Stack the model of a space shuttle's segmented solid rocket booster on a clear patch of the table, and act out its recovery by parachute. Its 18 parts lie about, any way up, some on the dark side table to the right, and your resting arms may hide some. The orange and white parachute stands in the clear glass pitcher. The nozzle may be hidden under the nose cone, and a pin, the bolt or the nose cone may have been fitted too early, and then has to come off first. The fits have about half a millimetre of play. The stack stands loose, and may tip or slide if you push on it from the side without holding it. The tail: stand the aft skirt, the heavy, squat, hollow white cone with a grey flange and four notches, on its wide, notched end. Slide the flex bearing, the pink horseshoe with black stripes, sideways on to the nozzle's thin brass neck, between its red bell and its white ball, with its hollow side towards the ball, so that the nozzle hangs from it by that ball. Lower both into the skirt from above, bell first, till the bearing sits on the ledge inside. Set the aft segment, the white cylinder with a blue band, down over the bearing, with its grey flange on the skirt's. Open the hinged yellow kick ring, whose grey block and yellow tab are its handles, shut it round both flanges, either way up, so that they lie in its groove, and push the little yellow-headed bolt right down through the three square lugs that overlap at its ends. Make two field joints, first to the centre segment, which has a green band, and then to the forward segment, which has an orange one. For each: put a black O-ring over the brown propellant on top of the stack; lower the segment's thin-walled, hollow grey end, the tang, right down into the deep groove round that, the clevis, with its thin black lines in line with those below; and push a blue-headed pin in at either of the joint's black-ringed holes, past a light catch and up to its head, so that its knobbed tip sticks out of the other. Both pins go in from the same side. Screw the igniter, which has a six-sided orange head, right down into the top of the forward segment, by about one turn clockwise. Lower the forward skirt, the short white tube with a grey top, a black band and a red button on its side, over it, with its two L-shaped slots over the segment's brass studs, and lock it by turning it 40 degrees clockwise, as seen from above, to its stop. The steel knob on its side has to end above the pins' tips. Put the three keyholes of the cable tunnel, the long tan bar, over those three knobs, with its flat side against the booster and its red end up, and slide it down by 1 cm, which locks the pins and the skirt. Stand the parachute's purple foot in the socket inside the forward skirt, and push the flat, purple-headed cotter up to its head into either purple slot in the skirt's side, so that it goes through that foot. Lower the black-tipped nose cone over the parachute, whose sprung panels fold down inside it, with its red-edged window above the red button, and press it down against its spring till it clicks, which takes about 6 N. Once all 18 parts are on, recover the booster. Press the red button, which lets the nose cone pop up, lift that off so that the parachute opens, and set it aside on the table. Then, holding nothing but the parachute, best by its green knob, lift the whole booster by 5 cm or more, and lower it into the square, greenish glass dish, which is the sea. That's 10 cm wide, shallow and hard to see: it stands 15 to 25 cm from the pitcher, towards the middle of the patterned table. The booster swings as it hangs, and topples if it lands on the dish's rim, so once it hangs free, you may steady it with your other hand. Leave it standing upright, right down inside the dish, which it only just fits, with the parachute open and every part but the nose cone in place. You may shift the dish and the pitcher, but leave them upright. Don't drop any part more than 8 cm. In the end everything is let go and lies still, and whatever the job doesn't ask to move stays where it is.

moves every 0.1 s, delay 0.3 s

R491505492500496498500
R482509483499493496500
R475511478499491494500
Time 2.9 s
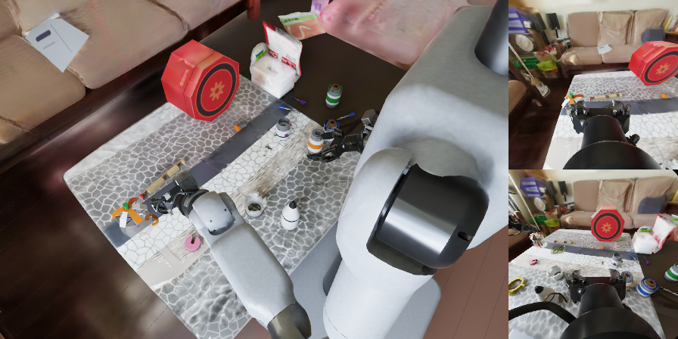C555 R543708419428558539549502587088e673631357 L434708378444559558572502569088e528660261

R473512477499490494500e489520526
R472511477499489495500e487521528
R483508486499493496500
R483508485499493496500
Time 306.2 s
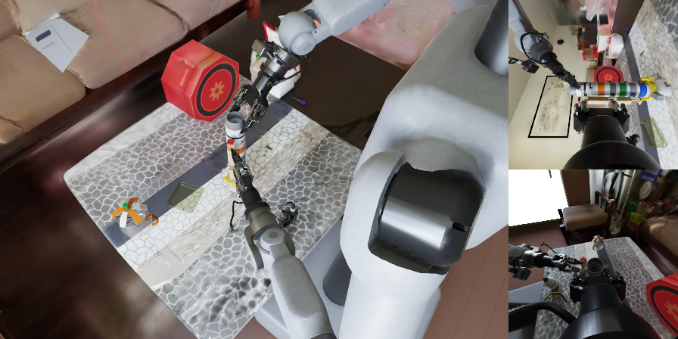C555 R485676409444574462444500583056e603581463 L482691396462502593500600498067e535653247

L503499502
L503499502
L503499502
L503499502
L503499502
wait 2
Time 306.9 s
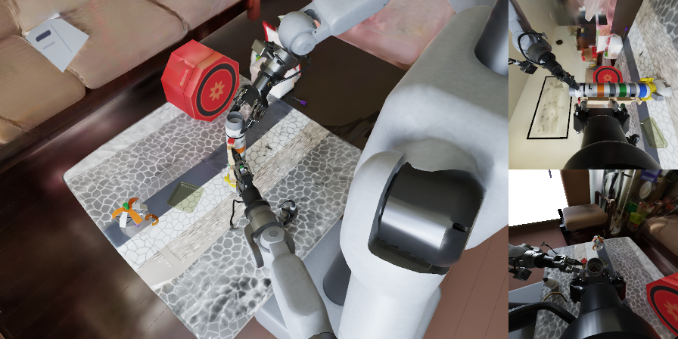C555 R485676409444574462444500583056e603581463 L482691397463502593500600498067e534653247

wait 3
L500500501
L500501503
L501501505
L501501505
L501500504
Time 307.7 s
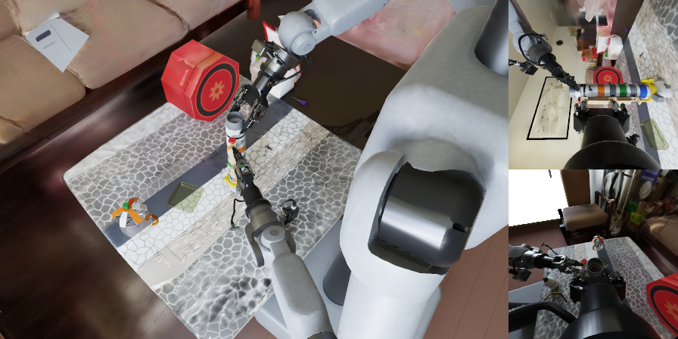C555 R485676409444574462444500583056e603581463 L483691398463502593500600498067e534654248

L501500504
L501500505
L501500505
L500500503
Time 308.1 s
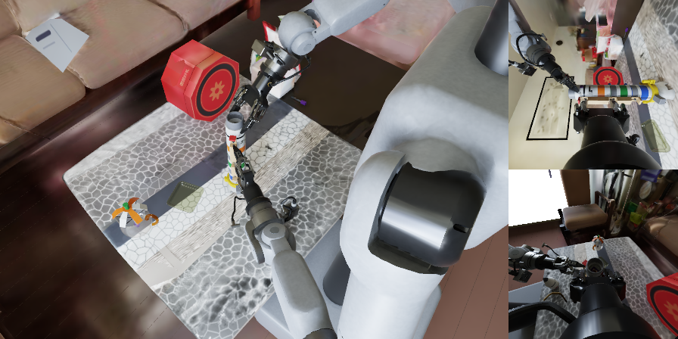C555 R485676409444574462444500583056e603581463 L483691399463502593500600498067e534654249

L501500502
L500500500
hold
hold
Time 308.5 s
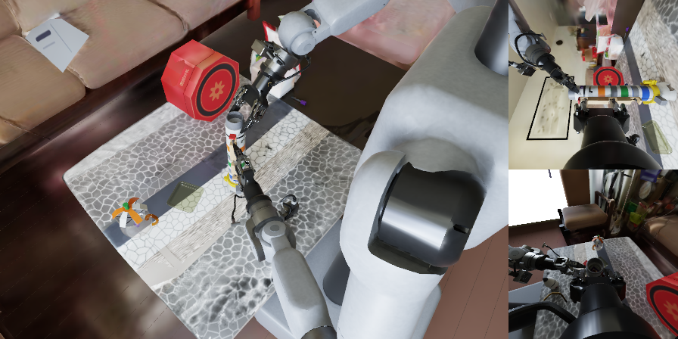C555 R485676409444574462444500583056e603581463 L483691400463502593500600498067e534655250

hold
L500503500
L500506500
L500508500
L501508501
L501508500
L500509500
L500509500
L500507500
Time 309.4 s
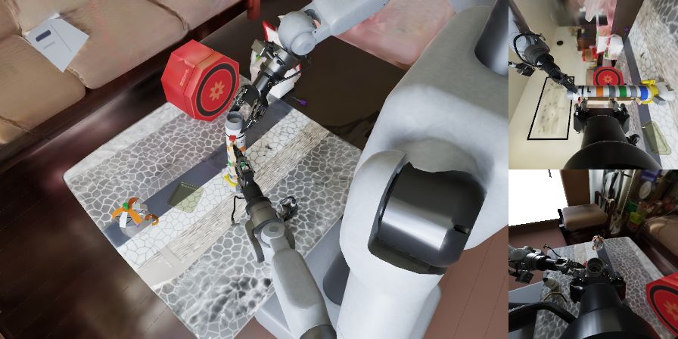C555 R485676409444574462444500583056e603581463 L483693400463502593499600498067e534655251

L500506500
L501506500
L501506499
L501506499
